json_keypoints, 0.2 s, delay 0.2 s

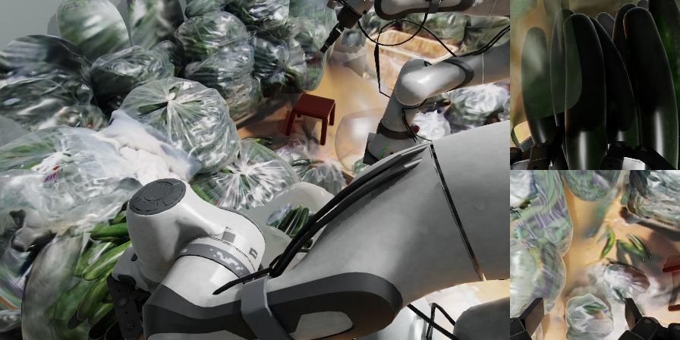R 351 -534 900, 49 0 -87, 0 -100 0, 88. L 368 517 727, 3 12 -99, 83 -56 -4, 51. Camera 166 634 1332, 28 -66 -70, -92 -38 0
{"right": {"points": [291.4, -533.9, 1004.1, 350.9, -480.3, 899.6, 350.6, -588.7, 900.1]}, "left": {"points": [364.9, 502.2, 846.3, 397.6, 496.8, 725.6, 338.5, 536.4, 728.8]}}

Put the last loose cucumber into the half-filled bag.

{"left": {"points": [368.9, 503.1, 843.2, 385.2, 509.0, 723.4, 359.1, 526.4, 724.9]}}
